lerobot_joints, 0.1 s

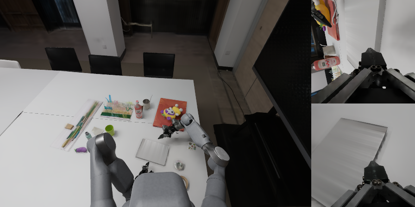R joints 9 63 -40 46 29 0 -80, 595 -27 68, -14 73 -66, 98 19 -1, 0. L joints 140 78 -54 -133 -75 36 -81, 403 55 48, 82 -27 -51, -48 16 -86, 0. Camera -48 10 1161, 69 -1 -72, -2 -100 0
{"right_j1.pos": 9.0, "right_j2.pos": 63.4, "right_j3.pos": -40.2, "right_j4.pos": 46.1, "right_j5.pos": 29.1, "right_j6.pos": -0.4, "right_j7.pos": -79.9, "right_grip.pos": 0, "left_j1.pos": 140.3, "left_j2.pos": 77.9, "left_j3.pos": -54.4, "left_j4.pos": -133.2, "left_j5.pos": -75.1, "left_j6.pos": 36.0, "left_j7.pos": -81.2, "left_grip.pos": 0}

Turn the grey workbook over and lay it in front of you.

{"right_j1.pos": 11.5, "right_j2.pos": 65.1, "right_j3.pos": -45.6, "right_j4.pos": 42.9, "right_j5.pos": 32.5, "right_j6.pos": 1.4, "right_j7.pos": -78.7, "right_grip.pos": 0, "left_j1.pos": 140.9, "left_j2.pos": 79.0, "left_j3.pos": -53.2, "left_j4.pos": -132.7, "left_j5.pos": -75.4, "left_j6.pos": 35.4, "left_j7.pos": -82.9, "left_grip.pos": 0}
